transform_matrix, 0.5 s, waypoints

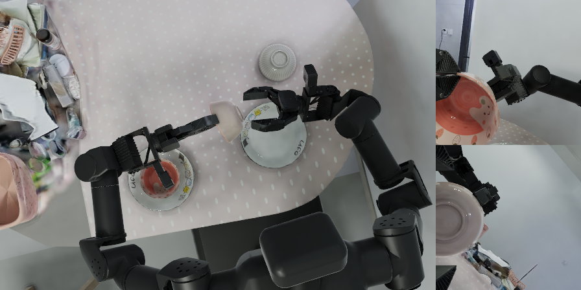R 410 28 230, 9 99 11, 76 0 -65, 108. L 392 106 265, 17 -98 -4, -15 2 -99, 4. Camera 280 118 1540, 4 -1 -100, -21 -98 0
right matrix: 0.640 0.763 0.091 0.410 -0.140 0.000 0.990 0.028 0.755 -0.646 0.106 0.230; gripper: 0.108
left matrix: -0.973 -0.152 0.173 0.392 -0.177 0.018 -0.984 0.106 0.146 -0.988 -0.044 0.265; gripper: 0.004

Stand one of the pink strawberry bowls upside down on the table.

right matrix: 0.648 0.757 0.082 0.404 -0.147 0.019 0.989 0.070 0.747 -0.653 0.124 0.218
left matrix: -0.973 -0.151 0.173 0.392 -0.177 0.016 -0.984 0.106 0.146 -0.988 -0.043 0.265; gripper: 0.000
